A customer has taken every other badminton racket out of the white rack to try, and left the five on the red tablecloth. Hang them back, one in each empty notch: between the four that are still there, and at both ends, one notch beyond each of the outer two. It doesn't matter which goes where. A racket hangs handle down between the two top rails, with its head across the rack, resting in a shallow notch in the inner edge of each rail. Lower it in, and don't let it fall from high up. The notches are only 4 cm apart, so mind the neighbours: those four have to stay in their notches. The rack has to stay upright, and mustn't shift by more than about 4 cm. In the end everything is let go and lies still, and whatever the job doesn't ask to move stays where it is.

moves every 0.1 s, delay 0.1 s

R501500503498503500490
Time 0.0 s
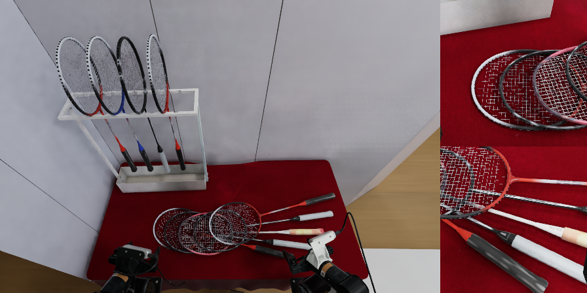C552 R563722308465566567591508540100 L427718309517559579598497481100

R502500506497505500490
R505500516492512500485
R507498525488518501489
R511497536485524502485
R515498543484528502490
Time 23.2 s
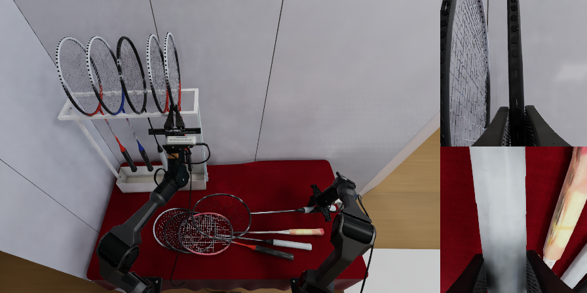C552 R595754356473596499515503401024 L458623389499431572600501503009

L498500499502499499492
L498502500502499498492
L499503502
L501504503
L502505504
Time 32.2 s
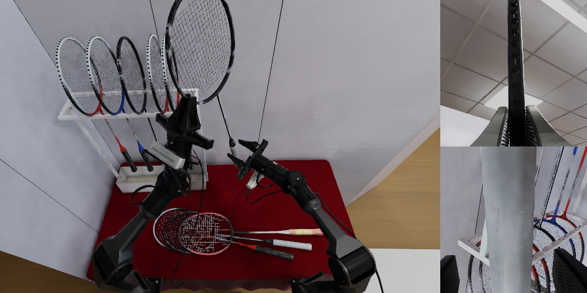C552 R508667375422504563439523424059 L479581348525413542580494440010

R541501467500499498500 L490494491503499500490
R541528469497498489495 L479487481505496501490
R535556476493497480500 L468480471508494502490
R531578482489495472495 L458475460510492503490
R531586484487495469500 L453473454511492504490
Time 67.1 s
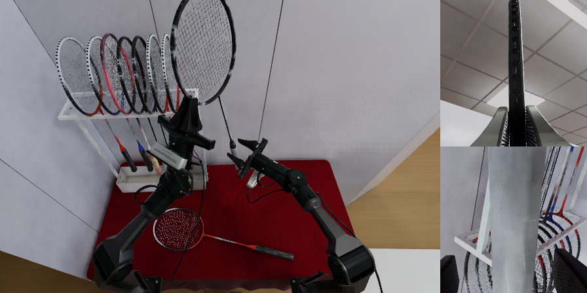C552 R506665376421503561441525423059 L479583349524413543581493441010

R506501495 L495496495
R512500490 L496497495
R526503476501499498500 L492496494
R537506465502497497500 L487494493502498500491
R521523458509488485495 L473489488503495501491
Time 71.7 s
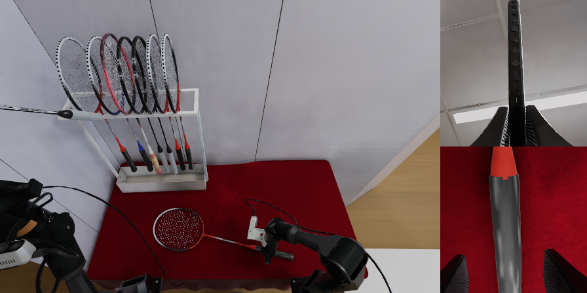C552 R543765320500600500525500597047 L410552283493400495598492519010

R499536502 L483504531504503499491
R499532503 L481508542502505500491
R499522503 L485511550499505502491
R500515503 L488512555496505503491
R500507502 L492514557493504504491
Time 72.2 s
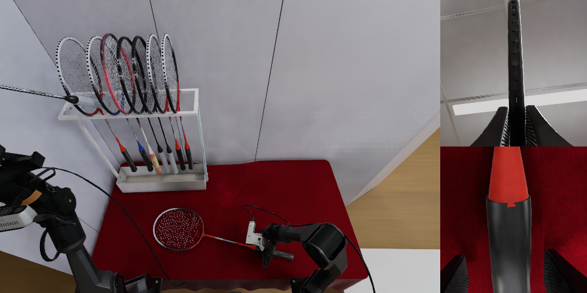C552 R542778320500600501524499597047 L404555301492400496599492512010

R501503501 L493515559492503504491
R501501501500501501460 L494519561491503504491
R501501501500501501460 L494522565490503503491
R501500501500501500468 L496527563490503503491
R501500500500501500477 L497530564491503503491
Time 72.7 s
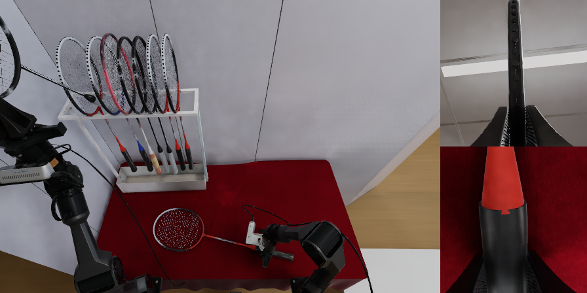C552 R542778320500600501525499597023 L399563328495401512600496509010

R501500500500501500477 L498536564489502502491
R501500500500501500477 L499540564487502502491
R501497500 L500546561486501502491
R501493500 L500548558486501502491
R501482500500500502490 L501552552486501501491
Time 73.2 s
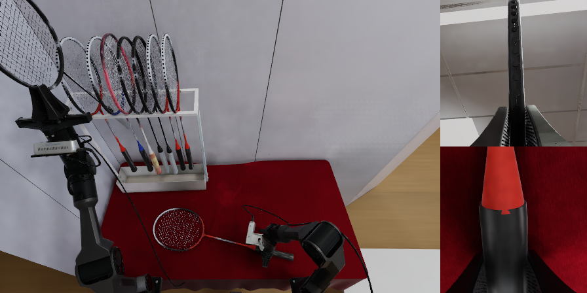C552 R542778321500600501525499597023 L397580356496406533600498507010

R500471500501500503490 L501555548485501501491
R497461501503500508490 L502557540486501501491
R495455502504500512490 L502558534486501502491
R494455503505499516490 L502555530487501502491
R494458502505499517490 L502550528488501502491
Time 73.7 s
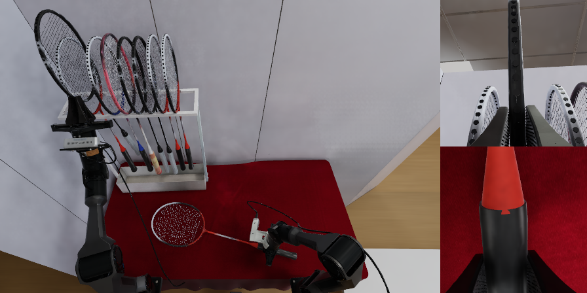C552 R544765320490599504526499597023 L396606376495417556600498506010

R494468501504499514490 L502540522490501502490
R495476500503499511490 L502533518492501501491
R496486500502499507490 L502522510495501501491
R496491501501499504490 L502514505497501501491
R496494501501499503490 L502506500
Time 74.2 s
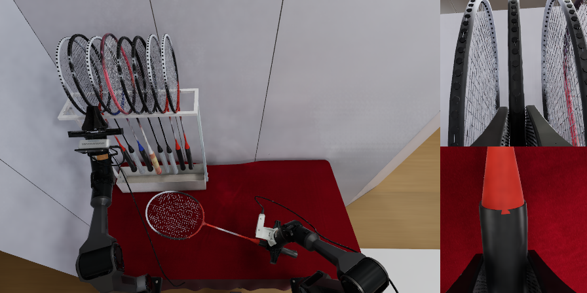C552 R543758320478597506526500597023 L396621385495426567600499506010

R496494501 L502501497
R496494502 L501500496
R496494502 L501500496
R497495502 L501500496
R497496502 L501499496
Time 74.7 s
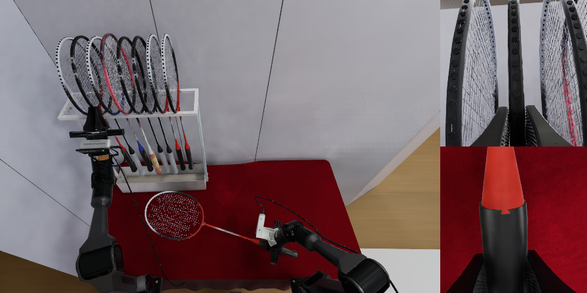C552 R543757320477597506525500597023 L397621385496426567600500506010

R498497502 L501499497
R498498502 L501499497
R499498502 L501499498
R499498502 L500499498
R499499501 L500499498
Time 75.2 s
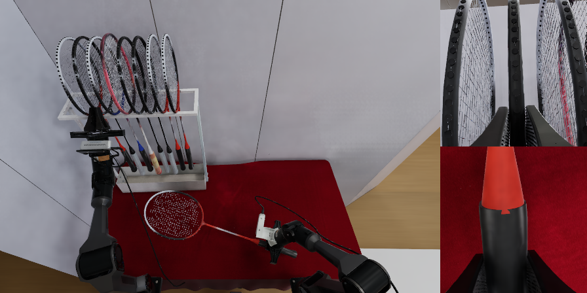C552 R543756320476597506525500597023 L397621385497426567600500505010

L500499498
hold
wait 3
L500499499500500500519
L500499500500500500519
L500499500500500500514
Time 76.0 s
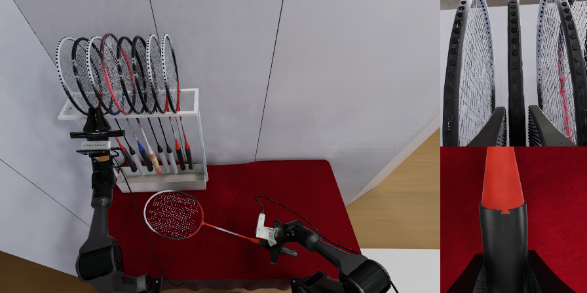C552 R542756320476597507525500597023 L397621384497426567600500504020

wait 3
L500501496
L500501491498500500500
L500504476495500500500
L501507465492500500500
L515503460492503499500
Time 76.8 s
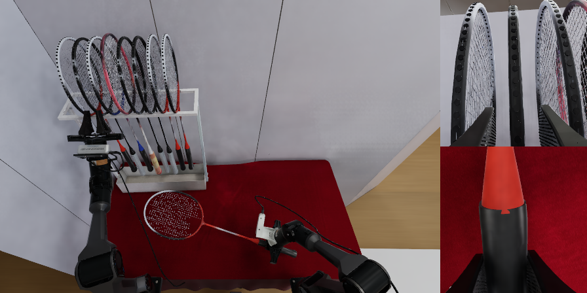C552 R542756320476597507525500597023 L398621377497427569600501505028

L530498460494507498500
R498497505503500501490 L549489471500512497505
R496494510505500502490 L563482482504516497505
R492485522511500506490 L569479487506518496509
R488477532516500509490 L568477487506517496507
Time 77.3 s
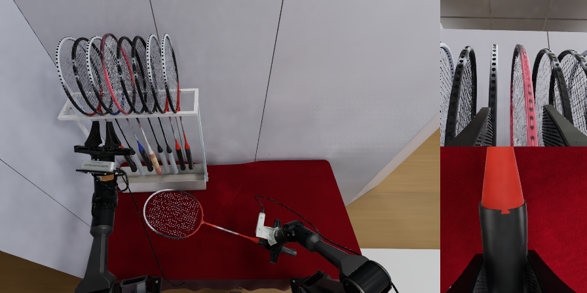C552 R542755322474596511526496597023 L418615364508426566599499487035

R484466542522500513490 L568473482507517495510
R481458548526501515490 L567472478507517495507
R480451551528502515490 L567473476506517495508
R480447551529503515490 L568477478505517496505
R481442551529505515490 L568480479503517496500
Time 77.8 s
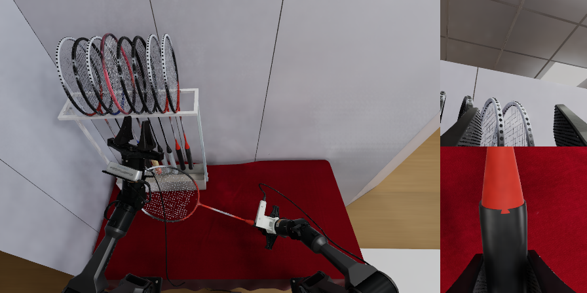C552 R534739340457581541530470591023 L448602352519417552592496460049

R482439549529506515490 L567483478503516496500
R483434547529507514490 L558486478502514496500
R483430545529508514490 L550489480502511497500
R485427543528509514490 L536493487501507498500
R487426542526511514490 L526496492500505499500
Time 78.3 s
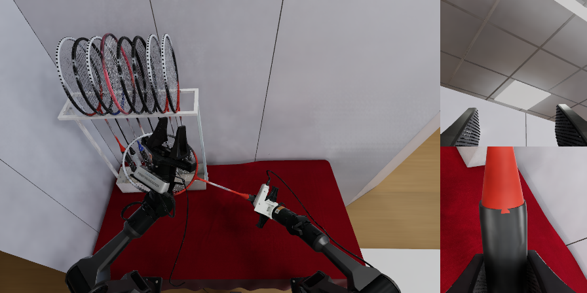C552 R527714358450549571545444570023 L471595341525414544582495443049

R488432546520513515490 L515499498
R488438550514514516490 L509501501
R485444549504509518490 L507502503
R482448545498504521490 L507503504
R477449530494495523490 L506503504
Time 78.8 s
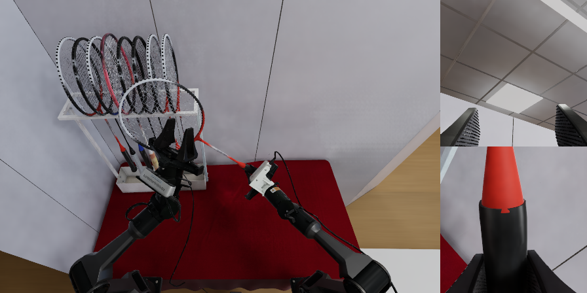C552 R521687377453522585567447551023 L473594340526413543581495441049

R476450519492488524490 L506503504
R473453505493482524490 L505503503
R471453497496478522490 L503502502
R472462489499478517490
R474471484502479511490
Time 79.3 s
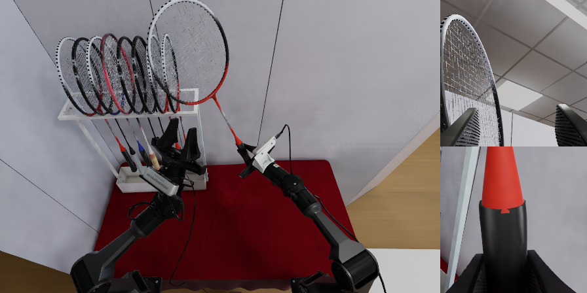C552 R513667381433510573569473567023 L475595341526414544580494441049

R479484485502483506490
R485491489502487503490
R491496494501492502490
R494500498500496501490
R496501499
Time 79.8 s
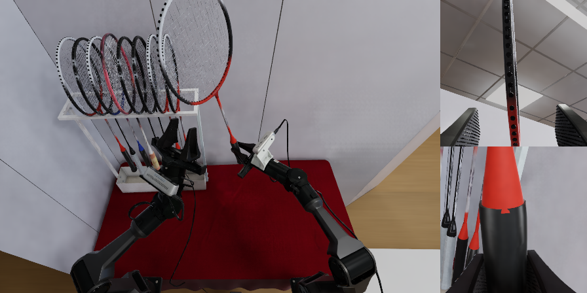C552 R508662377422504563560475576023 L474595341526414544580494441049

R496502500
R497502500
R497502500
R497501500
R498501500
hold
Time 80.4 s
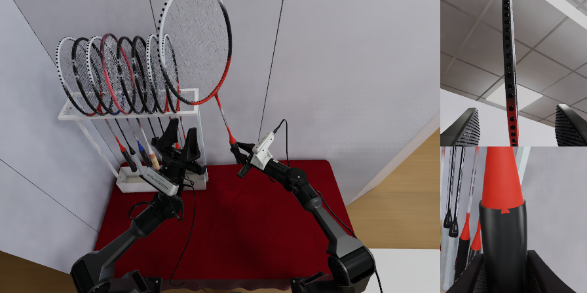C552 R508663378422504562559475577023 L474595341526414544580494441049

hold
hold
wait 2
L501494503
L501489506
L504481511500501500500
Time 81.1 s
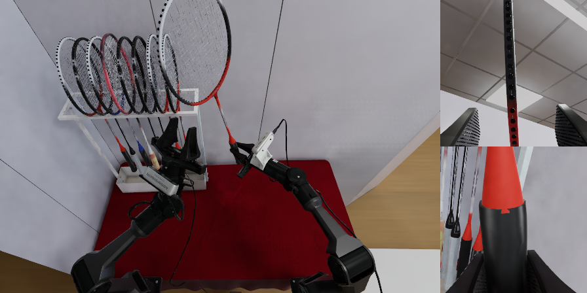C552 R508663377421504561559475577023 L474593341525413543580494441049

L507477517
L509476519498502501490
L509478519498502502490
L508485515498501502483
L506491512498500502488
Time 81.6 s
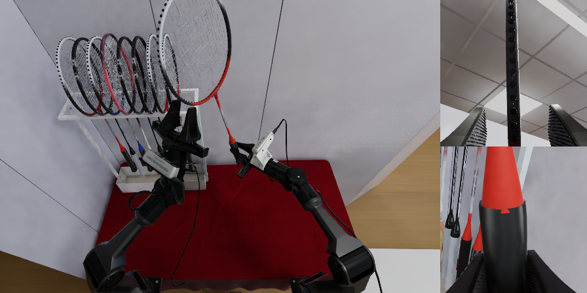C552 R508663377421504562559475577023 L476583345524412542579493439037

L505497508498500502466
L503500506498500502471
L502502506498500502486
L502503505499500502492
L502503505499499502492
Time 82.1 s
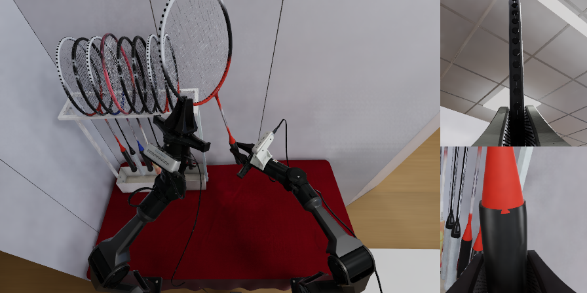C552 R507663377421504561559475577023 L477581346525413542579493439009

L502502505499500502492
L502502504
L502502503
L501501502
hold
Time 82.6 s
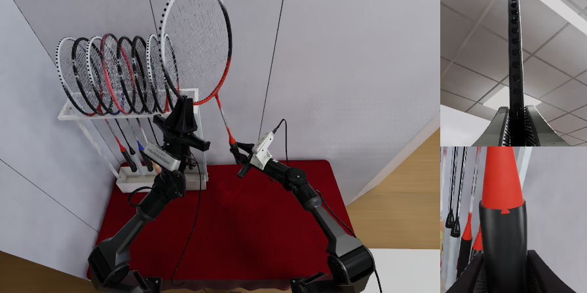C552 R508663378421504562559476577023 L477581347525413542579494439009

hold
hold
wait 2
R500499499501500500537
R500499499501500500537
R500499499500500500530
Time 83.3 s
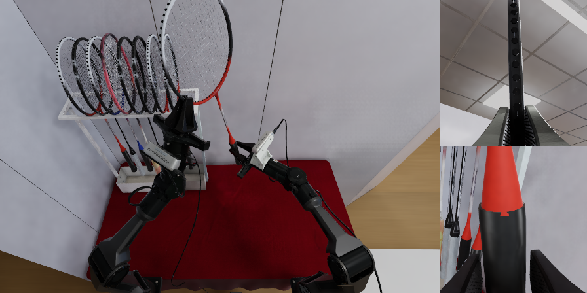C552 R508663378421503562559475577050 L479582349528415544579494439009

R500500500500500500509 L497498496
L494495493502499498492
L494495494
L494496494
R508501494 L494496495
R516501488 L495497496
